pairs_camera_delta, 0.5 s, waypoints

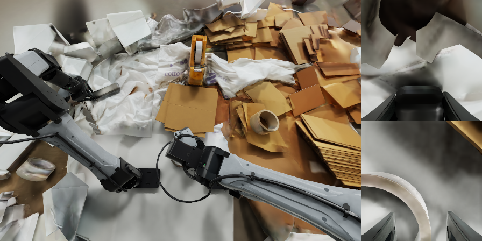R 35 126 529, -12 5 99, 88 -46 13, 46. L -439 -121 629, 11 23 97, -48 -84 25, 39. Camera 561, -1 -32 -95

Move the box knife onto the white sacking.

R: position x=+0 y=+0 z=+0 grip=-46 | L: position x=+0 y=+0 z=+0 grip=+24
